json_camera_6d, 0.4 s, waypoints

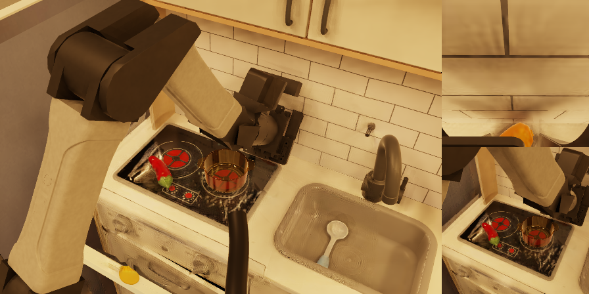R 97 8 858, 39 -2 92, 87 33 -37, 63. Camera 667, 0 -74 -67
{"arm": {"position": [0.097, 0.008, 0.858], "rotation": [0.295, -0.944, -0.149, 0.870, 0.330, -0.366], "gripper": 0.063}}

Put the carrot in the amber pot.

{"arm": {"position": [0.098, 0.007, 0.862], "rotation": [0.292, -0.943, -0.158, 0.867, 0.331, -0.372], "gripper": 0.064}}
